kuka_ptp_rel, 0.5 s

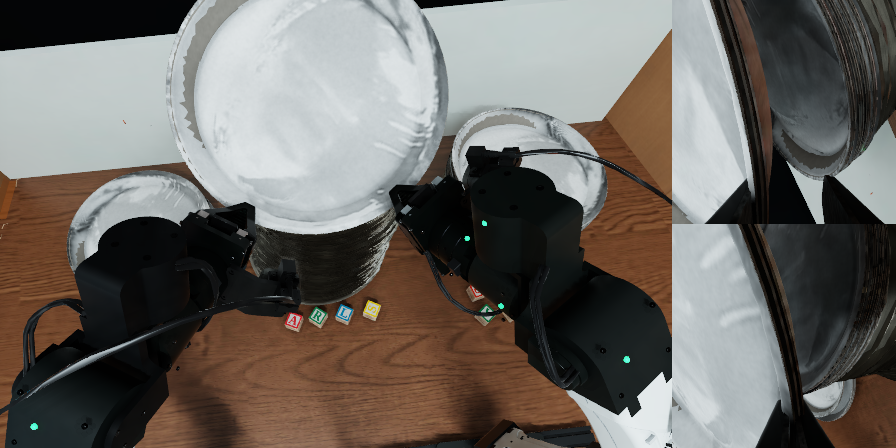R joints 31 79 120 -65 3 74, 301 -80 495, 81 40 -42, -22 -46 -86, 4. L joints -30 78 118 -68 -6 102, 294 106 486, 83 -33 -46, -31 42 -86, 31. Camera 54 11 912, 46 -3 -89, -10 -99 -2

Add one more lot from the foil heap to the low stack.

R: PTP_REL {A1 -9.45, A2 -1.14, A3 0.98, A4 -2.55, A5 -7.49, A6 -2.17}
R: GRIP(0.6)
L: PTP_REL {A1 -3.41, A2 -0.85, A3 10.12, A4 -10.63, A5 -3.11, A6 -1.42}
L: GRIP(31.6)
